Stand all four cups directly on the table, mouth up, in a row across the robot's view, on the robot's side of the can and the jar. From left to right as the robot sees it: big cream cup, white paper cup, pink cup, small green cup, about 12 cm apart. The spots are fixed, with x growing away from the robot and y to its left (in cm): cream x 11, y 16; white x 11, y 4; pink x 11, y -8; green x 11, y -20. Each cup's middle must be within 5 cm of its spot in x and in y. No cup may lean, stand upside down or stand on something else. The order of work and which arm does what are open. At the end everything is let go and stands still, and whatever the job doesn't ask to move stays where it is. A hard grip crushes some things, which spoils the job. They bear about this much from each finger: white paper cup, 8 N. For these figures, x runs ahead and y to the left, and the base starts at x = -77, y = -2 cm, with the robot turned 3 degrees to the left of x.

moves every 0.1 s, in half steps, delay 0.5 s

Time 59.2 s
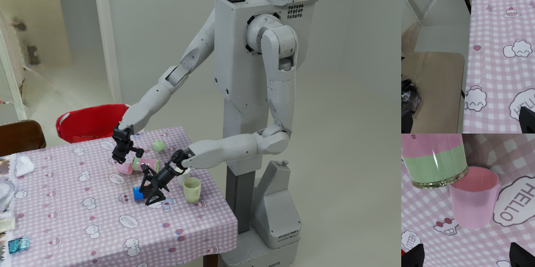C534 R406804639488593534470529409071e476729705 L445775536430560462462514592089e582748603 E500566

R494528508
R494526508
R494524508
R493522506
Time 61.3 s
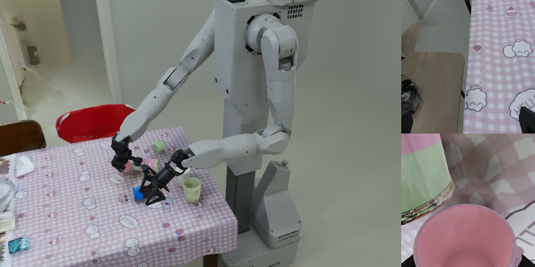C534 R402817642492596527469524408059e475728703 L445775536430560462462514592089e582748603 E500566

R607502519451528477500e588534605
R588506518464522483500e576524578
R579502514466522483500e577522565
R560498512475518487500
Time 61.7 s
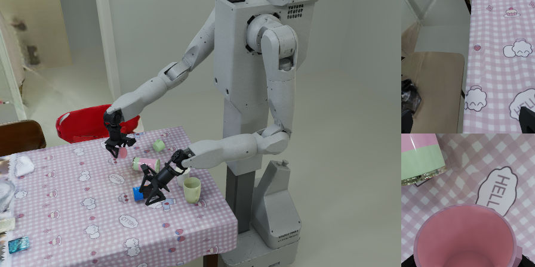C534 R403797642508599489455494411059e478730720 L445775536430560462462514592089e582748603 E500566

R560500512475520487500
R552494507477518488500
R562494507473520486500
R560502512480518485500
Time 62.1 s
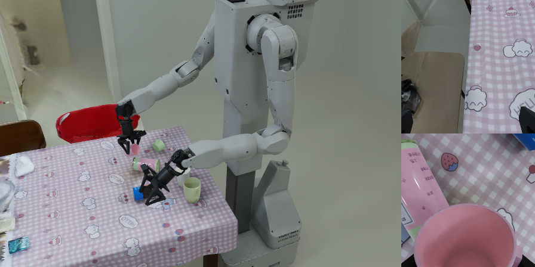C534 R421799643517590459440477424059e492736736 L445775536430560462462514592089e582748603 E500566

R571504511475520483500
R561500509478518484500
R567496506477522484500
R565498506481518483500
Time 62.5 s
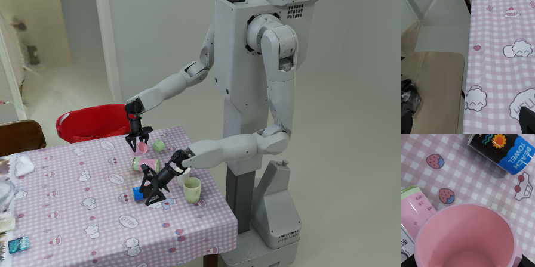C534 R429796643516580442428469438059e504739743 L445775536430560462462514592089e582748603 E500566

R574494501475522481500
R563498505481518483500
R576498506479520478500
R567498506483516480500
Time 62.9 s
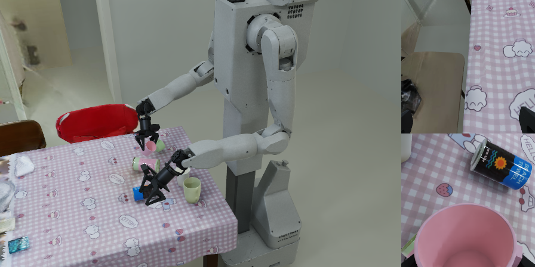C534 R440797646515568428418468453059e518741748 L445775536430560462462514592089e582748603 E500566

R575494503479520478500
R563498505484516482500
R574522505478518471500e574490501
R584548507469522461500e575492486
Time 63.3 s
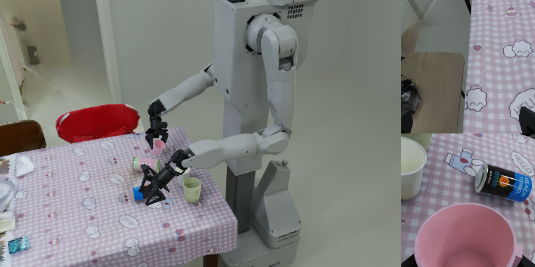C534 R453796646512555417409473469059e533742751 L445775536430560462462514592089e582748603 E500566

R560584506475518466500
R535610504486510477500
R507590503496504490500
R484546496
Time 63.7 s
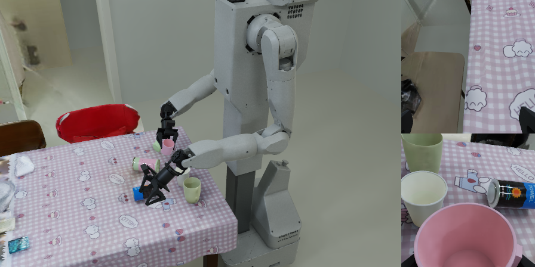C534 R465796647508540409403484485059e547742751 L445775536430560462462514592089e582748603 E500566

R481510494
R488502497
R496496498
hold
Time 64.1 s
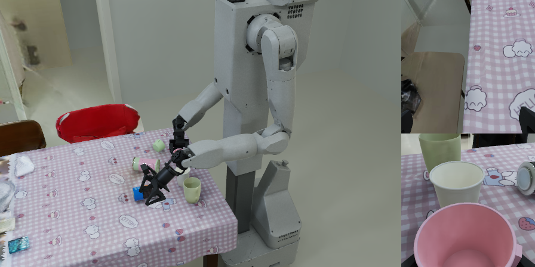C534 R477816648507528404400502494059e553742747 L445775536430560462462514592089e582748603 E500566

hold
R497496501
hold
hold
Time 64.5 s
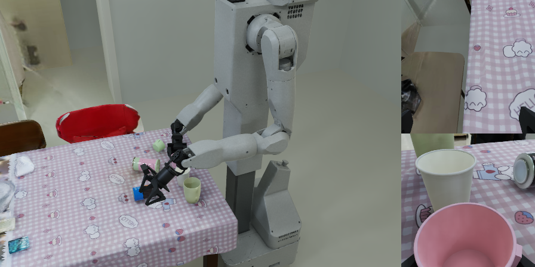C534 R473817647505527404400500495059e550744743 L445775536430560462462514592089e582748603 E500566

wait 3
R500508500498500495500
R497520501498500490500
R497528501497500492500
R493522497
R493516495
R498512495
R502506496501500498531
R501500498501500498531
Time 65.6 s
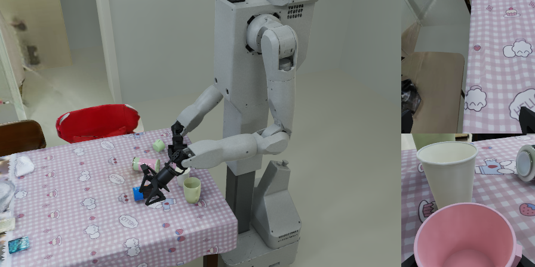C534 R473821648506526404400504495059e549744742 L445775536430560462462514592089e582748603 E500566

R501496498501500498522
hold
hold
hold
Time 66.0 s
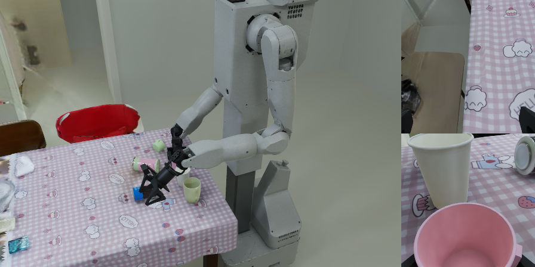C534 R473824648505525403400504495067e547745740 L445775536430560462462514592089e582748603 E500566

hold
R501486513
R499474528
R494440550503506499500
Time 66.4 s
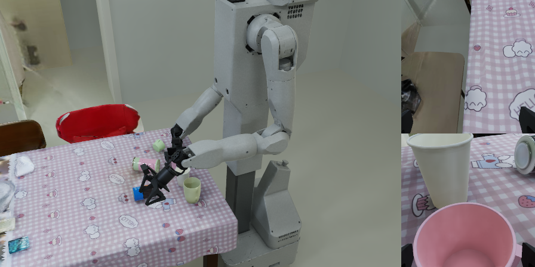C534 R473824648505525403400505496089e547745740 L445775536430560462462514592089e582748603 E500566

R494424576506514496500
R496416576510524496500
R502442553513522495500
R502438542514526493500
R508450527511522494500
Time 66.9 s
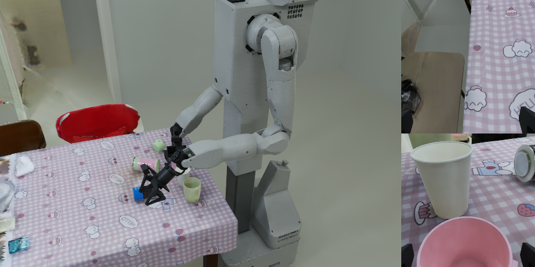C534 R472818649505525403400506496089e551743744 L445775536430560462462514592089e582748603 E500566

R479460569517532496500
R469488615525542491500
R463502645531546494495
R471506642531542494495
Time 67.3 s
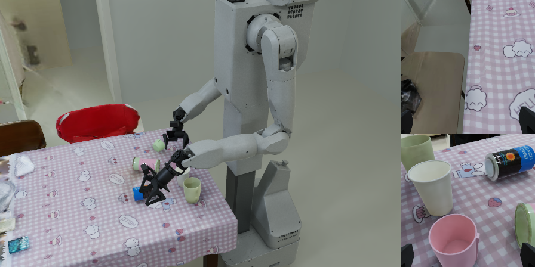C534 R470806662491533406401510513089e562737755 L445775536430560462462514592089e582748603 E500566

R471518625528534495500
R472526612525530498500
R478526578516518498500
R487522551510510498500
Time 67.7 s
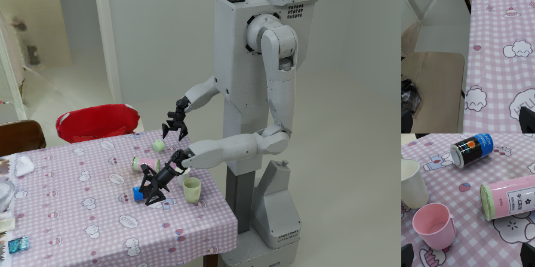C534 R462800682467547418409508541088e572732759 L445775536430560462462514592089e582748603 E500566

R494514526505504498500
R498502510
R498498504
R498498504
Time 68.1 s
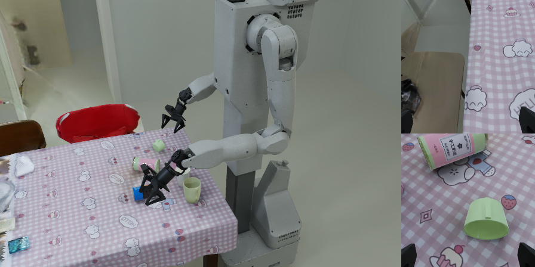C534 R456805704453560436420501560084e578728762 L445775536430560462462514592089e582748604 E500566

R498496504
R498498504
hold
hold
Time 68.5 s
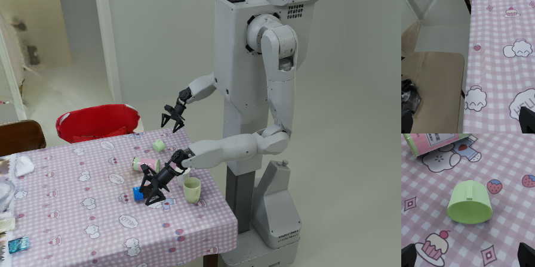C534 R456807707453562438421501561084e578729762 L445775536430560462462514592089e582748604 E500566

R491504490
R483510478
R460520455499504502500
R445526435
R447544436498504504500
R453552447
R470552472
R483544484
R492534492
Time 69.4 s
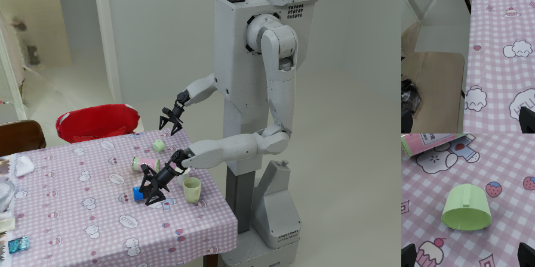C534 R450812701451563439422500563084e573732758 L445775536430560462462514592089e582748604 E500566

R493532495
R494514493
R494502493
R495492496499500502473
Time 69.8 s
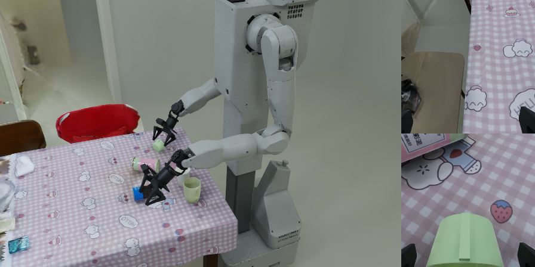C534 R444822693450562439422500563084e565738750 L445775536430560462462514592089e582748603 E500566

R497492497499500502474
R497494497500500500485
R497494497500500500494
R499494497499500502494
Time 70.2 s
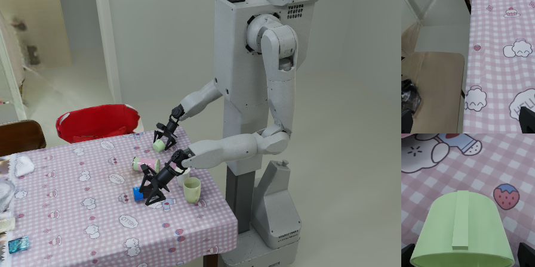C534 R444828694451563440423500563084e563740749 L445775536430560462462514592089e582748603 E500566

R499494497499500502494
R501480498500498500504
R503466497502498501500
R503460499518480510500
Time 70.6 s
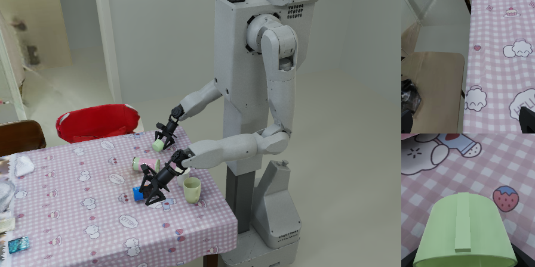C534 R444827693451563440423500563064e563740749 L445775536430560462462514592089e582748603 E500566

R508466501532462516500
R508472508545448521500
R503470508551444524500
R503474508552442526500
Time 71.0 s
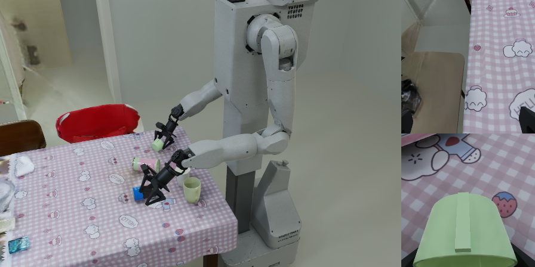C534 R443823691450561439422499563064e562739751 L445775536430560462462514592089e582748603 E500566

R506476500550442525500
R506480496550442525500
R502480496550442525500
R500484496549442527500
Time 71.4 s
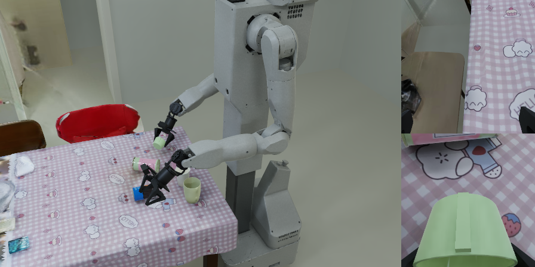C534 R446819690460572443409475532064e557735762 L445775536430560462462514592089e582748603 E500566

R500486494549442527500
R504486491549444527500
R502486490547444527500
R501488487547444527500e420480510
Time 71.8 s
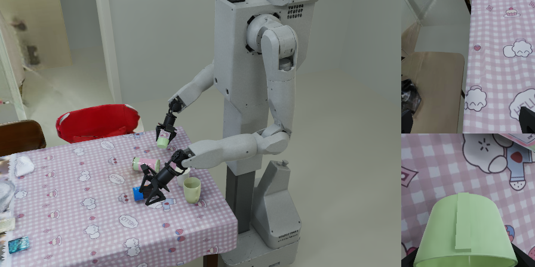C534 R450817688469584456412457481064e545729775 L445775536430560462462514592089e582748603 E500566

R499490487547444527500e424486500
R499490482547444527500
R500492480547444528500
R503496477544448525500
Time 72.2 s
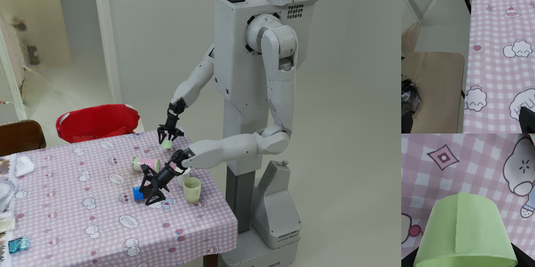C534 R454817686468591473438459434064e531725781 L445775536430560462462514592089e582748603 E500566

R510502476541452522500
R505502478526468515500
R507506477514482508500
R500502489506494502500
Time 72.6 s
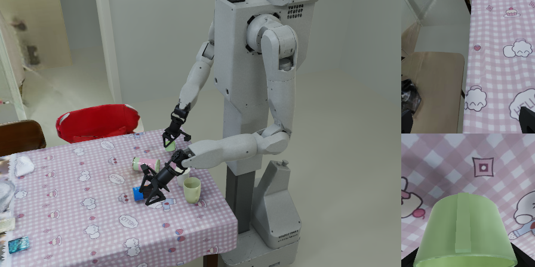C534 R457817683458590491478480405064e519724780 L445775536430560462462514592089e582748603 E500566

R494498500
R497498503
hold
hold
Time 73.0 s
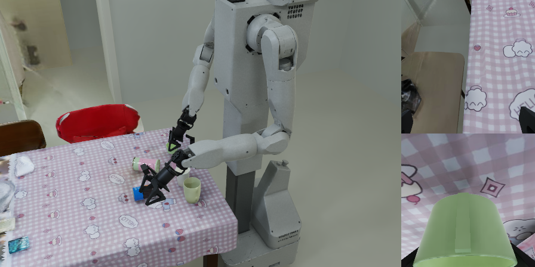C534 R461818678451587497504498400064e515726776 L445775536430560462462514592089e582748603 E500566

R498500504
hold
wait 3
R494508500498500499500
R486518496494500500500
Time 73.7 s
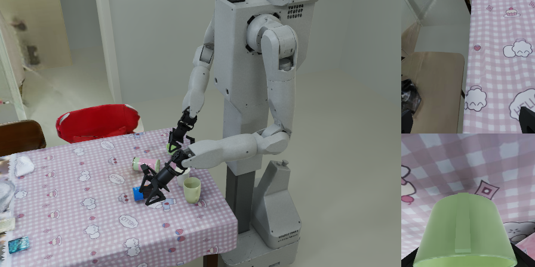C534 R460818678450587497505500400064e514727775 L445775536430560462462514592089e582748603 E500566

R486524496494500500500
R491524496
R495516496
R498512495
R500504496498500499526
R499500497498502499526
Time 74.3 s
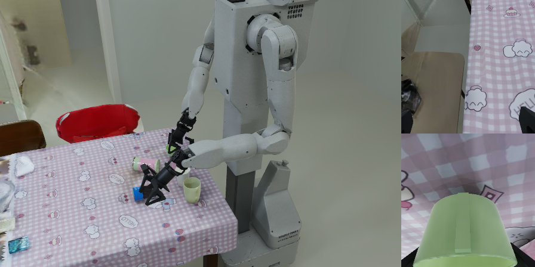C534 R459822678451587495506498400064e514727774 L445775536430560462462514592089e582748603 E500566

R499498497498502499518
hold
hold
R501496498
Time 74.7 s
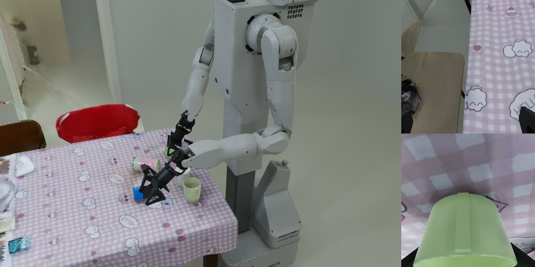C534 R458825678451587495506497400071e514728773 L445775536430560462462514592089e582748603 E500566

hold
R504486500
R508474501
R517448501
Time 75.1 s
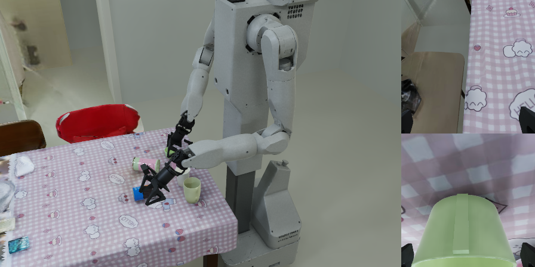C534 R458825678451587495505497400089e514728773 L445775536430560462462514592089e582748603 E500566

R521428507
R528418510
R532418511
R525438508
R517458505
R508480506
R505492504
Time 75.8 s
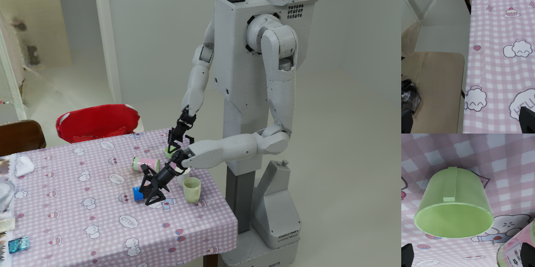C534 R461813677451587494504496400089e514725777 L445775536430560462462514592089e582748603 E500566

R502496505
R500496504
R500496504
R501496503
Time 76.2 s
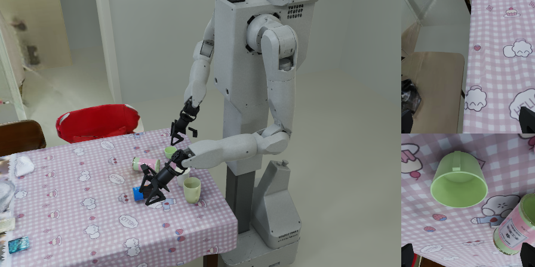C534 R464804677451587494505495400089e514722781 L445775536430560462462514592089e582748603 E500566

hold
hold
hold
hold
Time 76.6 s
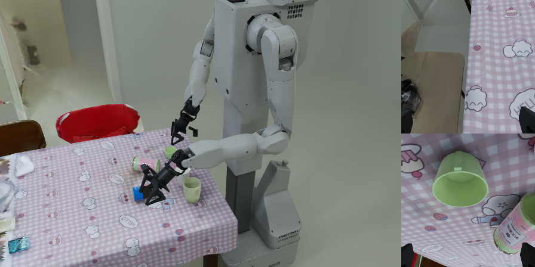C534 R464804678451587494505496400089e514722781 L445775536430560462462514592089e582748603 E500566

hold
hold
hold
hold
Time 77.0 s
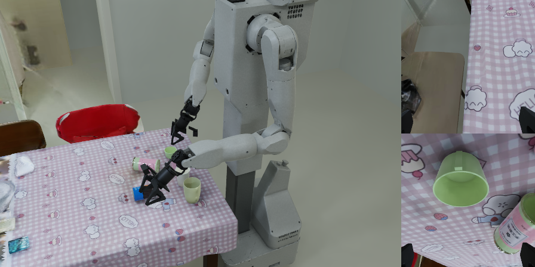C534 R464804678451587494505496400089e514721781 L445775536430560462462514592089e582748603 E500566

hold
hold
hold
hold
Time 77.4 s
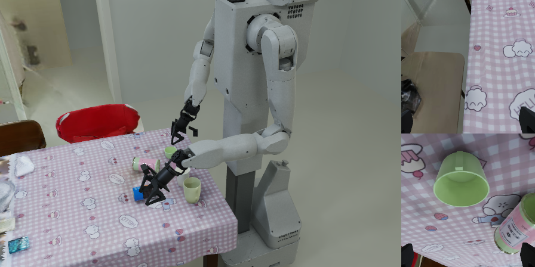C534 R464804678451587494505496400089e514721781 L445775536430560462462514592089e582748603 E500566

done
